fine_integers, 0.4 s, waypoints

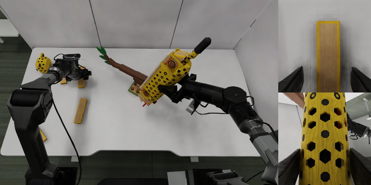R 314 -103 289, 47 79 -39, -77 58 26, 62. L 483 301 25, 32 3 -95, 11 -99 1, 61. Camera 4 -2 856, 43 -1 -90, 2 -100 2
31445,-10334,28949,-7601,19349,8481,6247,48325,30075,2539,-30835,-1726,-5159,6116

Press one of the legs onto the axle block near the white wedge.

31444,-10333,28948,-7581,19334,8490,2128,49148,30068,1815,-30877,-1743,-5347,1508
